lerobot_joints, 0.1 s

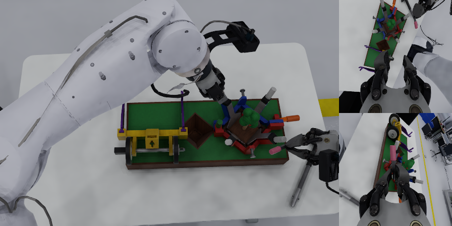R joints 29 -33 -82 -93 -59 -1 -56, 380 -249 198, 21 90 -38, 83 3 55, 7. L joints -20 -75 10 -70 -32 -15 -72, 457 -53 371, -3 -46 -89, -91 -35 21, 34. Camera 139 72 1019, 39 -2 -92, -6 -100 0
{"right_j1.pos": 29.5, "right_j2.pos": -32.9, "right_j3.pos": -82.3, "right_j4.pos": -93.4, "right_j5.pos": -58.9, "right_j6.pos": -0.9, "right_j7.pos": -56.3, "right_grip.pos": 6, "left_j1.pos": -19.5, "left_j2.pos": -75.4, "left_j3.pos": 10.4, "left_j4.pos": -69.6, "left_j5.pos": -31.5, "left_j6.pos": -15.3, "left_j7.pos": -71.6, "left_grip.pos": 31}

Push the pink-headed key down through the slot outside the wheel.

{"right_j1.pos": 28.9, "right_j2.pos": -29.5, "right_j3.pos": -79.9, "right_j4.pos": -99.3, "right_j5.pos": -53.1, "right_j6.pos": 3.4, "right_j7.pos": -51.9, "right_grip.pos": 0, "left_j1.pos": -19.9, "left_j2.pos": -75.5, "left_j3.pos": 10.9, "left_j4.pos": -69.5, "left_j5.pos": -31.9, "left_j6.pos": -15.5, "left_j7.pos": -71.3, "left_grip.pos": 32}
